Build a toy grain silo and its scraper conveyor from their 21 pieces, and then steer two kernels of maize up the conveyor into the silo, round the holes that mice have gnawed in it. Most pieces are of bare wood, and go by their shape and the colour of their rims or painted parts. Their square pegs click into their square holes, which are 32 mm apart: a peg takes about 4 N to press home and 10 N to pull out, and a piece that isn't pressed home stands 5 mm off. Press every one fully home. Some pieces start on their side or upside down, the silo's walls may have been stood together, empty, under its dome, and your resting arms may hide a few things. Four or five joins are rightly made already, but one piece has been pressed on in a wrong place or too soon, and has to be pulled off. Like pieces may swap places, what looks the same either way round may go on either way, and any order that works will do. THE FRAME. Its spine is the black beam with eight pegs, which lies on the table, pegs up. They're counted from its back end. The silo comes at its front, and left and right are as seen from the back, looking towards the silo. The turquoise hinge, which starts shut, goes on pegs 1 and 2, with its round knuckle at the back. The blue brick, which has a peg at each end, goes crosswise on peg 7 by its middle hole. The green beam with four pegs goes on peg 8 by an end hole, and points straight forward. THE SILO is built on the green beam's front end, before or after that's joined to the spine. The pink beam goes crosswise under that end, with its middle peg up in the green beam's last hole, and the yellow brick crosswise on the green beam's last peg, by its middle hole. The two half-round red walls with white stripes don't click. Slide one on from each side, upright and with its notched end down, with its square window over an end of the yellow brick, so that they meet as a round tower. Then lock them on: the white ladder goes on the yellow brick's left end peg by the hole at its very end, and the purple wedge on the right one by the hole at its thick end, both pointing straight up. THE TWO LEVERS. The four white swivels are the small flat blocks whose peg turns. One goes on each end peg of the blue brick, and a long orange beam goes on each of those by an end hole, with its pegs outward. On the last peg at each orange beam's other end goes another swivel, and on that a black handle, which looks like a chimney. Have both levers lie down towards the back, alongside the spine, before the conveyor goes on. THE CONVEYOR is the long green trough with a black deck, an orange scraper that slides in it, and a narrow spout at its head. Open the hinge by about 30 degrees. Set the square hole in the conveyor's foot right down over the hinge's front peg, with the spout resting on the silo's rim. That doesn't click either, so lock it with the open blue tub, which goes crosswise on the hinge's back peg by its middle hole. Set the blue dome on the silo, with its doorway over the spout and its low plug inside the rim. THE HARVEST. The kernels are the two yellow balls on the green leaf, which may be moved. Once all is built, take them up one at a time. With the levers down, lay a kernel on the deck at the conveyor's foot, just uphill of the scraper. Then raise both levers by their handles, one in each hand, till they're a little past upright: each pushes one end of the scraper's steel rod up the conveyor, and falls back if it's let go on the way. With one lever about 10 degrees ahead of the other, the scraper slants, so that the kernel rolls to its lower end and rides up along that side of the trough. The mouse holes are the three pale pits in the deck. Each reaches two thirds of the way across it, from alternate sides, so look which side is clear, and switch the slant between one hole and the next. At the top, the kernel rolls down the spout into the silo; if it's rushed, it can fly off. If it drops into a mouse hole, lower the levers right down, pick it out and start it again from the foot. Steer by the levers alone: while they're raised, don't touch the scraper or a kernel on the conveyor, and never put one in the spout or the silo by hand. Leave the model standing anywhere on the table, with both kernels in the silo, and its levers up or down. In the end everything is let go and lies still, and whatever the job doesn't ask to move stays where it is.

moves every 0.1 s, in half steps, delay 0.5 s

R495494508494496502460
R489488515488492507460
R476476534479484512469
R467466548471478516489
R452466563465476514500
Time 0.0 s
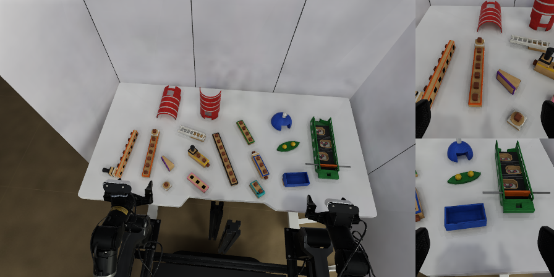C560 R600699309512550586599493490100 L443700323507552585600498493100

R443468572463478513500
R431478577462478507500
R415484580462476507500
R401496581464480503500
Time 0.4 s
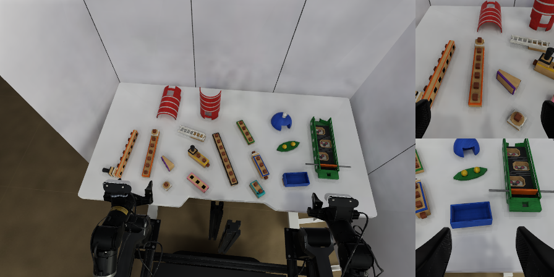C560 R596696314500561579600499501056 L443700323507552585600498493100

R397506581466484496500
R383520574467482492500
R375530571469482490500
R364546562471484488500
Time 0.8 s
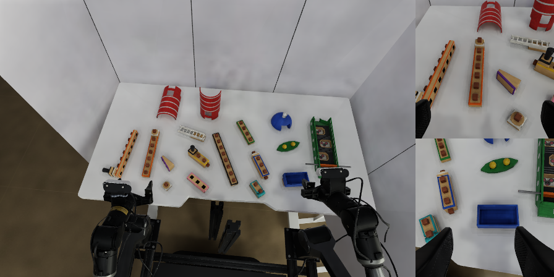C560 R586693324487575565599505513056 L443700323507552585600498493100

R360556558475486486500
R357570552479488485500
R359574552483490487500
R372582567489494491500
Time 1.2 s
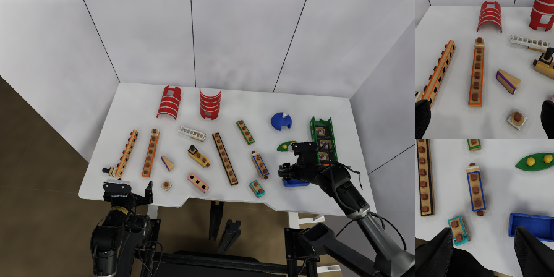C560 R565696338484589543597506524056 L443700323507552585600498493100

R383588582495496492500
R402600589
R416608586502498498500
R442594566
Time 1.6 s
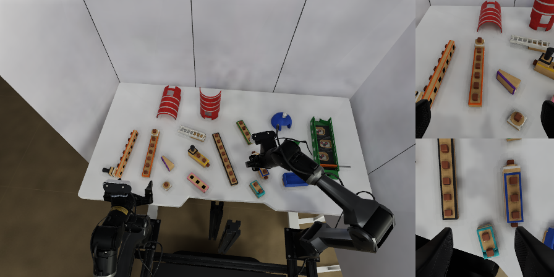C560 R542709346490596528595501530056 L443700323507552585600498493100

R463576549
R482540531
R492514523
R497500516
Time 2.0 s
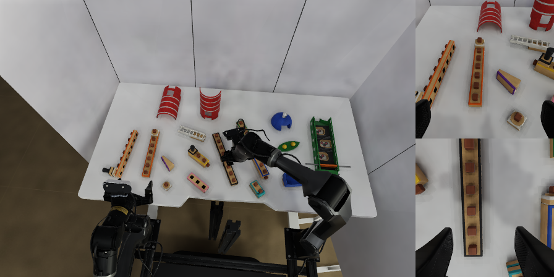C560 R528725357493597524595499531056 L443700323507552585600498493100

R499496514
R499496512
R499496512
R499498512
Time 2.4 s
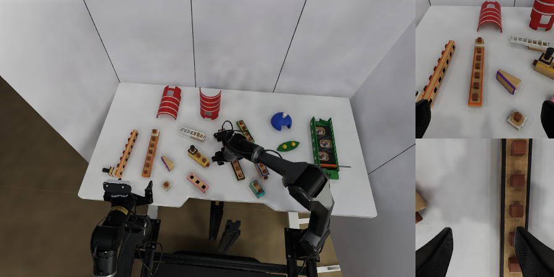C560 R524735361493597524595499532056 L443700323507552585600498493100

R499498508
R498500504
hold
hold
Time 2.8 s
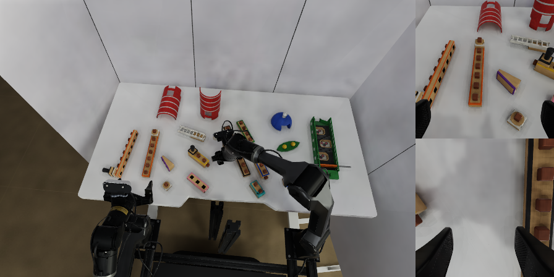C560 R524734362493597525595499532056 L443700323507552585600498493100

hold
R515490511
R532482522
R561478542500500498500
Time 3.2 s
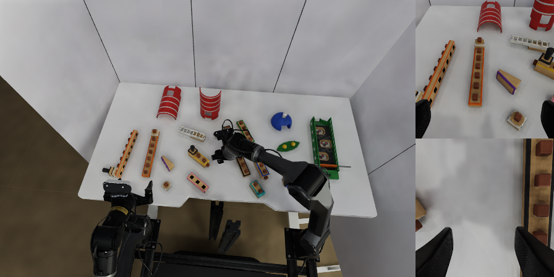C560 R524734363493596526595499532056 L443700323507552585600498493100

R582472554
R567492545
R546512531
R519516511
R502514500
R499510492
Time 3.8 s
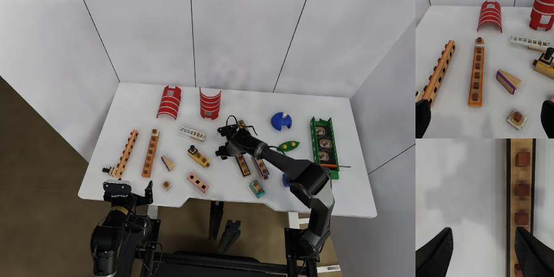C560 R533733371494596527595498530056 L443700323507552585600498493100

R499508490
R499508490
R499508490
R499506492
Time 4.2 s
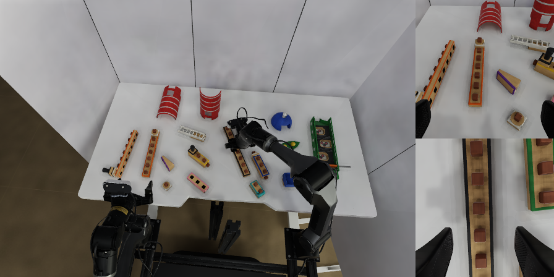C560 R537733375494596528595497530056 L443700323507552585600498493100

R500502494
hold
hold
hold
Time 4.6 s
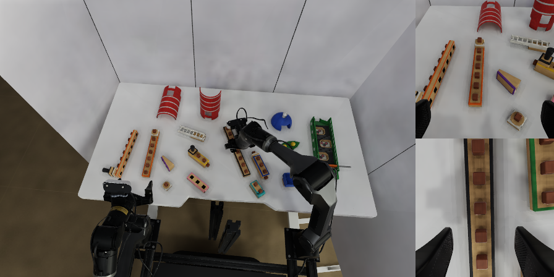C560 R537734374494596527595498531056 L443700323507552585600498493100

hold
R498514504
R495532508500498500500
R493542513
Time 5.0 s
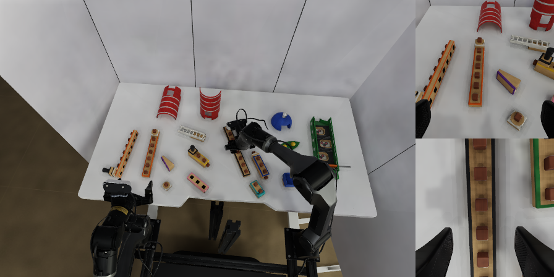C560 R537734374493596526595498531056 L443700323507552585600498493100

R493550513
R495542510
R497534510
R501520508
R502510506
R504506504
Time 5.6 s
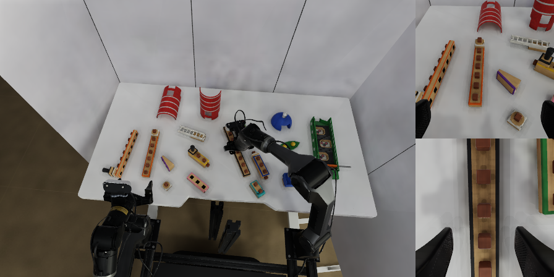C560 R536740375493596526595499532056 L443700323507552585600498493100

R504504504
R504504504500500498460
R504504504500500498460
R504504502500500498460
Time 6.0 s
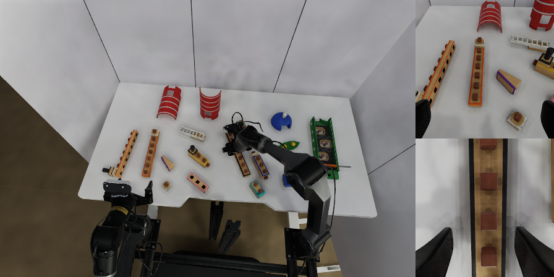C560 R535743376492596525595499532056 L443700323507552585600498493100

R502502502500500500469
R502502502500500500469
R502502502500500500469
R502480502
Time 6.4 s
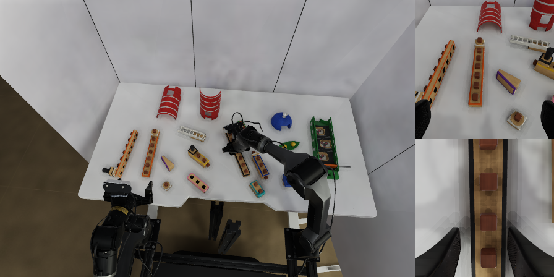C560 R535743376492596525595499532031 L443700323507552585600498493100

R502456500
R481430463498510500490
R457408425496520500490
R437420374496534502490
R427444341496544502490
R442484326500550502490
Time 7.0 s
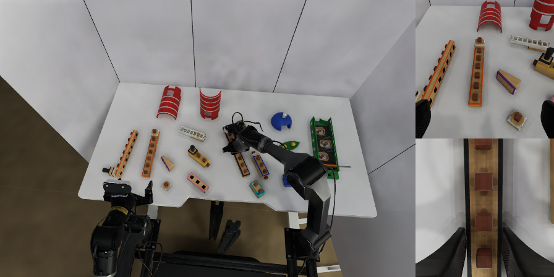C560 R536743376493597525595498532031 L443700323507552585600498493100

R462512322502554502490
R483534369504542502490
R492546416504530504490
R495528462504516504490
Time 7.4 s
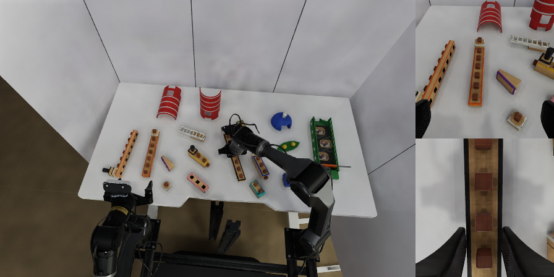C560 R527732361497597524598498519031 L443700323507552585600498493100

R495508486504508504490
R496498494
R496496494
R497496492
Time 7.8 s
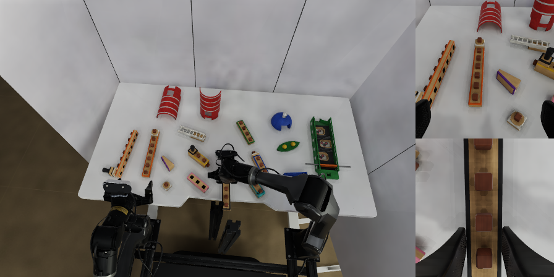C560 R523738337504597525600497495031 L443700323507552585600498493100

R497496492
R498496494
R500496496
hold
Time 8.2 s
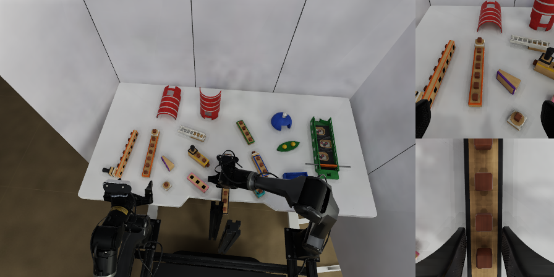C560 R523739337504596526600498492031 L443700323507552585600498493100

hold
hold
hold
hold
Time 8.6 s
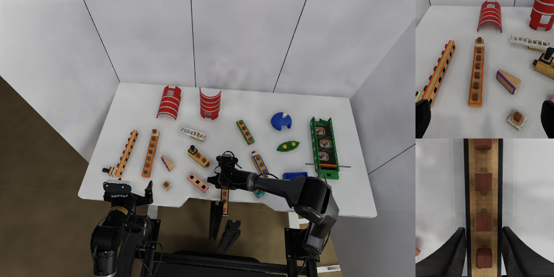C560 R522739336504596526600498492031 L443700323507552585600498493100

hold
hold
hold
hold
R500512500
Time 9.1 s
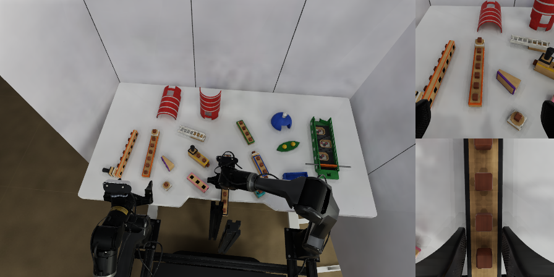C560 R522739336504596527600498492031 L443700323507552585600498493100

R498524498498498502490
R498530498 L511500507493514511460
R496530498 L521498515485528519460
R496524500498500500525 L544498527474556536470
R498516502498500500525 L563496538469576548490
R498512502498500498521 L579504545466594555500
R500510502 L589512546466604555500
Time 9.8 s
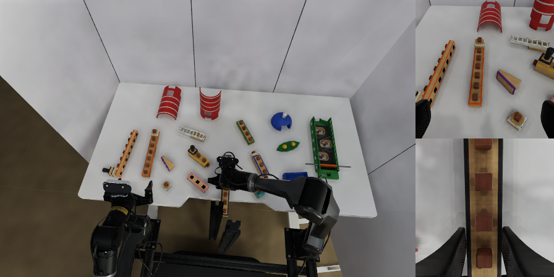C560 R522741335503596526600499493031 L444700323508553585600499492086

R500490496 L599524543467608550500
R499468492 L605532539471612546500
R519440479492502501500 L614544530473614540500
R538418463486502501500 L618554524475616538500
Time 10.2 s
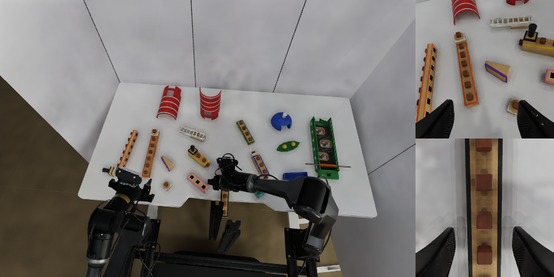C560 R522742335502596526600499493055 L451700328521569569588518455056

R589452448472504508500 L621570514476616532500
R632494437461504513500 L623582505476616526500
R640500432473500516500 L622598489477612520500
R618480434494496523500 L619608482477610516500
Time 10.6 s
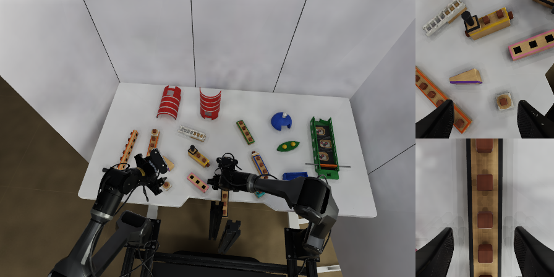C560 R522739335503597526600499493055 L467705335531587537538525411056

R574416463530490522500 L593598477483582509500
R549370491555488518500 L567582479488556503500
R561380538564514494500 L539546485494528498500
R585412572562542476500 L524520492498512498500
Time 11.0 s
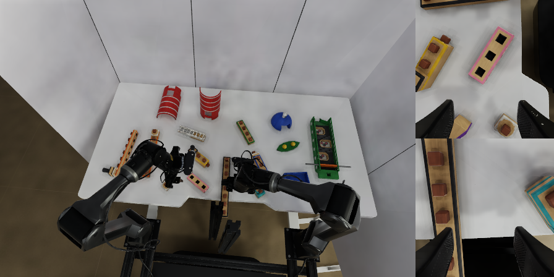C560 R543732324497599510599504490055 L487722337525597498464507407056

R591418568536572503500 L512506495
R583406544517582543500 L508504495
R544430529495562546500 L506504496
R508464526478540532500 L506504496
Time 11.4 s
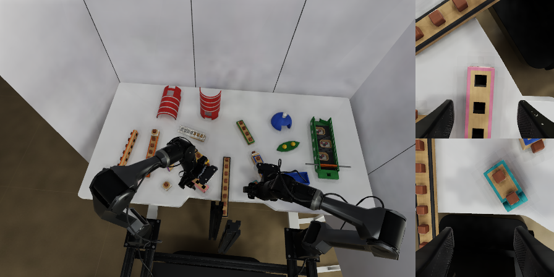C560 R553715323490593536599513495055 L497733334519597485437500423056

R482536527464510495500 L506504498
R472592532456492467500 L504502498
R480606523459484459500
R487592517467484464500
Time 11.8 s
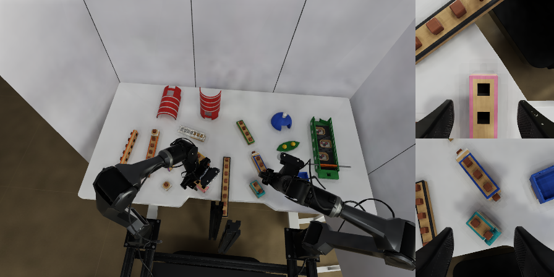C560 R564703331495587550588527462055 L497734334519597484436501423056

R495550510481490481500
R496522506489496493500
R496504504
R496500502
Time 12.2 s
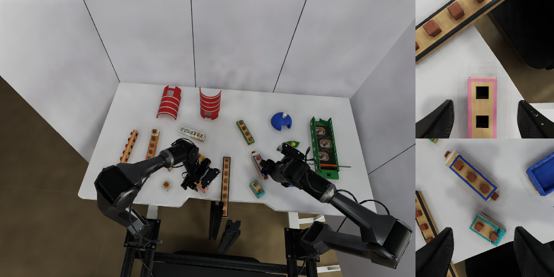C560 R561713336506595530589509455055 L498734334519597483436499423056

R496502502
R496502502
hold
hold
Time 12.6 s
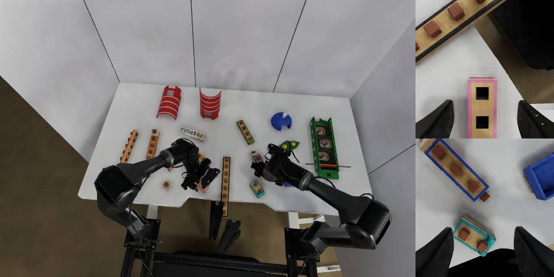C560 R561719337512596524591498459055 L498734333519597483436499423056

hold
hold
hold
L506516498
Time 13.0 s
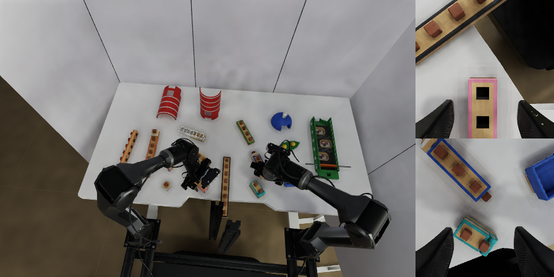C560 R560719337512597523591499459055 L498734334519597483436500423056

L510532497
L512544495
L509550489
L505542490
L503534490
L499522492
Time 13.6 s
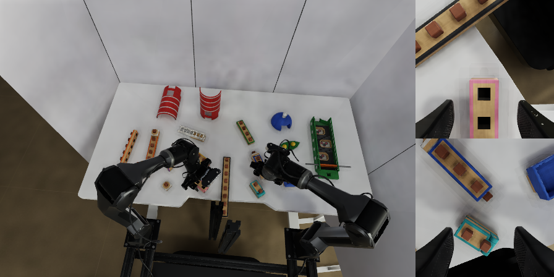C560 R560719337512597523591499459055 L500736334520597484436501423056

L495514492
L493508492
L493508492
L493508492496500502460
